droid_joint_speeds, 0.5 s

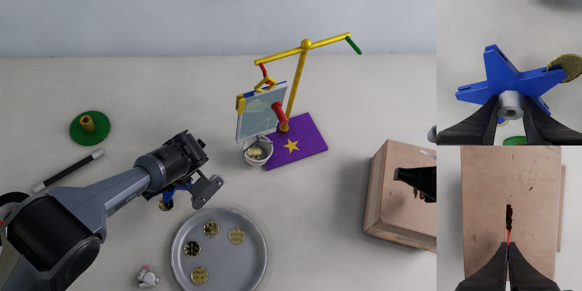R joints -21 81 -54 1 53 -2, 283 -380 161, 24 -6 -97, -26 -97 0, 1. L joints -39 117 -76 22 55 80, 346 118 68, 23 25 -94, -75 66 -1, 24. Camera 2 -2 862, 47 2 -88, 2 -100 -1

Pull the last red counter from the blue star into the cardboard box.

[0.00, 0.14, -0.06, 0.00, -0.08, -0.01, 1.00, 0.00, 0.07, 0.04, 0.03, -0.10, -0.05, 0.88]
